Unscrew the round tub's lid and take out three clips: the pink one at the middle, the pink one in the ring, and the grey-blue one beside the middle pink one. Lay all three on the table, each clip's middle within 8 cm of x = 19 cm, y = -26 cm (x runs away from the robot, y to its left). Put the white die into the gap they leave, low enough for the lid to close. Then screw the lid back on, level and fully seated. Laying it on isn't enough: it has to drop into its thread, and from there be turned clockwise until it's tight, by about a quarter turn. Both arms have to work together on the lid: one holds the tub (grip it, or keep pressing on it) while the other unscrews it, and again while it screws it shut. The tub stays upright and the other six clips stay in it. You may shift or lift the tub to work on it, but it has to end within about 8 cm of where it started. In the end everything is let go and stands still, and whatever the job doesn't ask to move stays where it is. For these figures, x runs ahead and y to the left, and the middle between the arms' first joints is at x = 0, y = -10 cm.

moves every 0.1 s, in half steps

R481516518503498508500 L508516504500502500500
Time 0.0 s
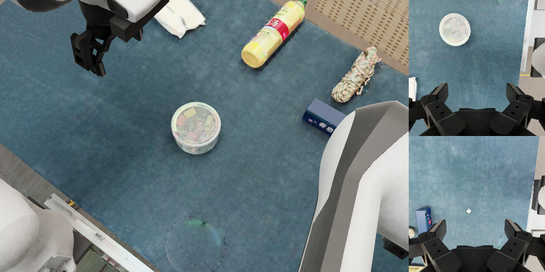C565 R566649287503600500443502418085e497565190 L462653356496600496441495419085e396564263

R465532537507496513500 L517532507502506499500
R465532537507496513500 L516532506
R454548545507494517500 L519544506500508500500
R447556553508492521500 L521548505498508501500
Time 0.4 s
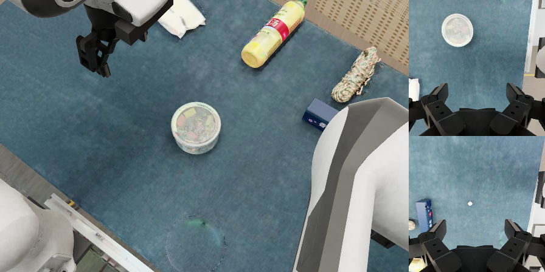C565 R561651292499600504444502417085e499564191 L464656357497600498440496420085e397564265

R438564561507492524500 L523552508498510501500
R454552545504492519500 L518544504497508500500
R453554548505492521500 L519548506497510500500
R451556552508492521500 L522552507499510498500
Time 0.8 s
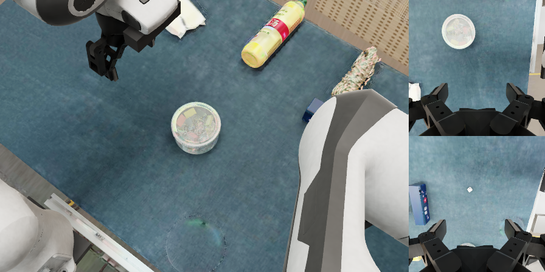C565 R554658300490599507447501415085e504562195 L467661359497600498438496422085e400562269

R444560559510492525500 L527558507499510498500
R455550544507494520500 L522548504499508498500
R453554544505494521500 L522550504497510500500
R449554549508494521500 L525552504497510500500
